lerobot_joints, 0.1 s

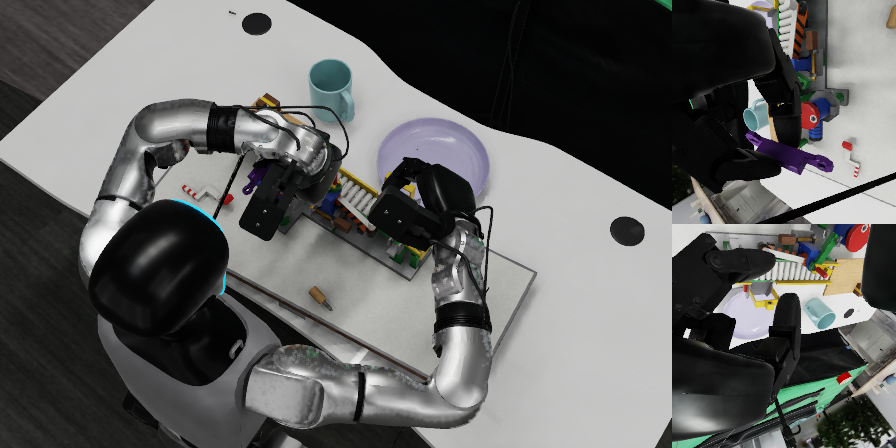R joints -55 -68 51 -1 32 3 9, 327 -74 273, -18 72 -67, 81 50 31, 24, tips -9 68 131, -8 101 128, -48 45 62. L joints -90 37 -73 6 15 -20 -80, 282 109 266, 8 91 -40, -9 40 91, 14, tips 6 -79 129, 8 -96 128, -40 -46 63. Camera -286 -384 1383, 42 27 -86, 55 -84 0
{"right_j1.pos": -54.9, "right_j2.pos": -67.7, "right_j3.pos": 51.2, "right_j4.pos": -1.2, "right_j5.pos": 31.7, "right_j6.pos": 2.9, "right_j7.pos": 8.6, "right_grip.pos": 24, "right_thumb_x.pos": -9.3, "right_thumb_y.pos": 67.6, "right_thumb_z.pos": 131.0, "right_index_x.pos": -7.5, "right_index_y.pos": 101.4, "right_index_z.pos": 128.5, "right_middle_x.pos": -47.7, "right_middle_y.pos": 45.3, "right_middle_z.pos": 62.5, "left_j1.pos": -89.9, "left_j2.pos": 36.7, "left_j3.pos": -72.8, "left_j4.pos": 6.4, "left_j5.pos": 15.3, "left_j6.pos": -20.3, "left_j7.pos": -80.4, "left_grip.pos": 14, "left_thumb_x.pos": 6.0, "left_thumb_y.pos": -78.9, "left_thumb_z.pos": 128.7, "left_index_x.pos": 7.8, "left_index_y.pos": -96.4, "left_index_z.pos": 128.1, "left_middle_x.pos": -40.0, "left_middle_y.pos": -46.1, "left_middle_z.pos": 63.0}

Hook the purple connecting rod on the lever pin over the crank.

{"right_j1.pos": -65.2, "right_j2.pos": -58.7, "right_j3.pos": 55.6, "right_j4.pos": 14.0, "right_j5.pos": 27.3, "right_j6.pos": 4.3, "right_j7.pos": 22.8, "right_grip.pos": 21, "right_thumb_x.pos": -9.3, "right_thumb_y.pos": 67.7, "right_thumb_z.pos": 131.0, "right_index_x.pos": -7.5, "right_index_y.pos": 101.3, "right_index_z.pos": 128.5, "right_middle_x.pos": -47.7, "right_middle_y.pos": 45.3, "right_middle_z.pos": 62.4, "left_j1.pos": -91.5, "left_j2.pos": 32.2, "left_j3.pos": -82.2, "left_j4.pos": 5.8, "left_j5.pos": 20.1, "left_j6.pos": -21.7, "left_j7.pos": -76.5, "left_grip.pos": 0, "left_thumb_x.pos": 6.0, "left_thumb_y.pos": -78.5, "left_thumb_z.pos": 128.8, "left_index_x.pos": 7.7, "left_index_y.pos": -96.8, "left_index_z.pos": 128.3, "left_middle_x.pos": -40.0, "left_middle_y.pos": -46.1, "left_middle_z.pos": 63.0}
